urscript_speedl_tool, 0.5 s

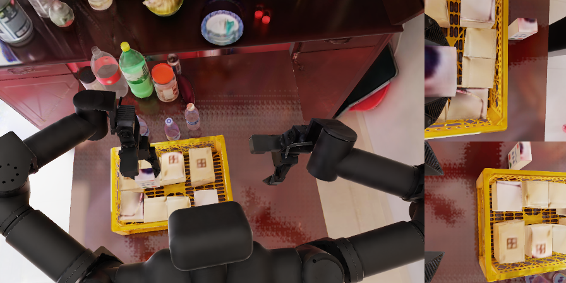R 142 1008 308, -34 94 -3, -9 0 100, 96. L -237 1039 291, 4 94 -33, -99 0 -11, 62. Camera 1313, -2 93 37, 100 2 0

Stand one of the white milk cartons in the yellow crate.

speedl(in_tool([0.000, 0.000, 0.000, 0.00, 0.00, 0.00]), a=5) # right
rq_move(19) # right
speedl(in_tool([-0.020, 0.001, 0.054, 0.00, 0.00, 0.00]), a=5) # left
rq_move(118) # left
